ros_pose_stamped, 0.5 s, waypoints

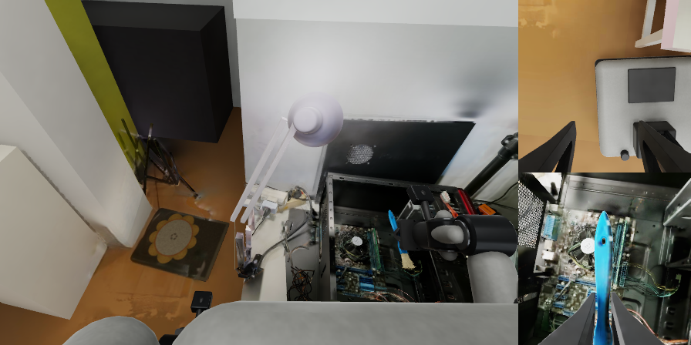R 401 -286 233, 51 7 -86, 1 -100 -7, 13. L 197 198 62, 26 -2 -97, -3 -100 1, 50. Base. Camera 66 60 803, 69 1 -72, 1 -100 0
right_pose: {position: {x: 0.4008, y: -0.2860, z: 0.2325}, orientation: {x: -0.964, y: 0.006, z: -0.262, w: 0.036}}
right_gripper: {position: 0.0128}
left_pose: {position: {x: 0.1974, y: 0.1983, z: 0.0616}, orientation: {x: 0.991, y: -0.016, z: 0.130, w: 0.005}}
left_gripper: {position: 0.0502}
base: {forward: 0.0000, left: 0.0000, turn_left: 0.000}

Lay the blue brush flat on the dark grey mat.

right_pose: {position: {x: 0.4010, y: -0.2861, z: 0.2327}, orientation: {x: -0.964, y: 0.005, z: -0.263, w: 0.037}}
right_gripper: {position: 0.0000}
left_pose: {position: {x: 0.1982, y: 0.1983, z: 0.0618}, orientation: {x: 0.991, y: -0.016, z: 0.131, w: 0.006}}
left_gripper: {position: 0.0504}
base: {forward: 0.0052, left: 0.0231, turn_left: 0.008}
